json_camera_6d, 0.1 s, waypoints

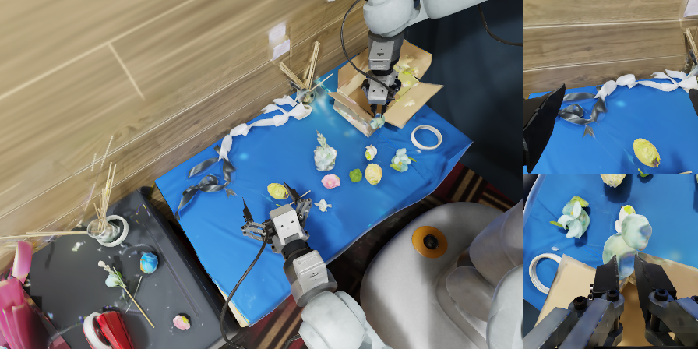R 325 -162 866, 22 61 76, -91 -15 38, 13. L 4 36 673, -36 -66 65, 92 -37 13, 92. Camera 897, -6 -44 -90
{"right": {"position": [0.325, -0.162, 0.866], "rotation": [-0.351, 0.778, -0.521, -0.910, -0.154, 0.384], "gripper": 0.013}, "left": {"position": [0.004, 0.036, 0.673], "rotation": [-0.161, -0.647, -0.746, 0.919, -0.374, 0.125], "gripper": 0.092}}

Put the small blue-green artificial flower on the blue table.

{"right": {"position": [0.318, -0.126, 0.864], "rotation": [-0.351, 0.774, -0.526, -0.911, -0.151, 0.385], "gripper": 0.000}, "left": {"position": [0.004, 0.036, 0.673], "rotation": [-0.161, -0.647, -0.746, 0.919, -0.374, 0.125], "gripper": 0.092}}
